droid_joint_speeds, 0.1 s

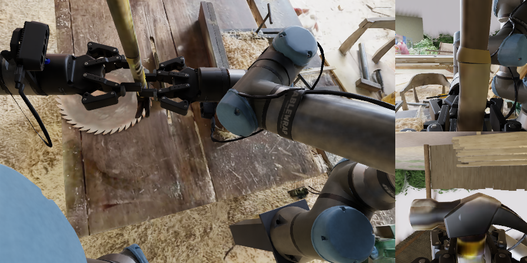R joints -56 -90 -122 -146 227 1, 409 38 290, 20 98 -1, -98 20 0, 33. L joints -72 -101 -103 -153 29 -182, 411 50 325, -21 -98 0, -98 21 -1, 49. Camera 126 71 724, 33 -24 -91, -29 -95 14

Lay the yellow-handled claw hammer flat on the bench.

[0.00, 0.00, 0.00, 0.00, 0.00, 0.00, 1.00, -0.01, 0.00, 0.00, 0.00, 0.00, -0.01, 0.49]
